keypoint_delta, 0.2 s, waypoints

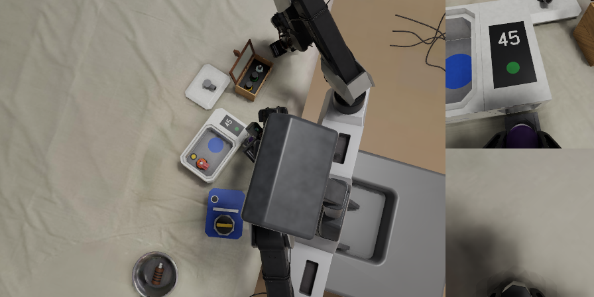R 197 1049 543, -17 94 30, 87 0 49, 19. L 92 972 198, -26 93 27, 71 0 70, 23. Camera 1062, 0 98 18, 100 0 0

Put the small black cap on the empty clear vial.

R500500500512500507488500493 L502506500490501491508501509
